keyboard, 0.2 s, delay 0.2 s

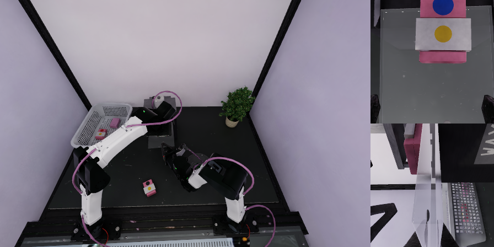R -96 698 451, -54 0 84, 0 100 0, 8. L -118 638 496, -6 86 50, 100 2 8, 80. Camera 847, 2 76 65, 100 -2 0

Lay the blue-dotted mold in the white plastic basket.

R> x8 L> f2 s1
